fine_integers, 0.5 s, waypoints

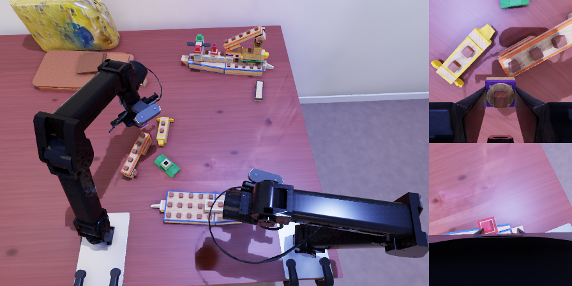R 106 -166 153, 48 -14 -86, -28 -96 0, 49. L 360 230 102, 0 1 -100, -69 72 1, 31. Camera -110 -43 851, 47 2 -88, 4 -100 0
10597,-16552,15307,29366,-4186,7937,4854,35979,22956,10196,11758,-29109,-105,3063

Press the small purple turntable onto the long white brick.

15399,-18533,15620,28426,-6713,7682,4907,30907,18132,11762,13944,-28051,-12,0
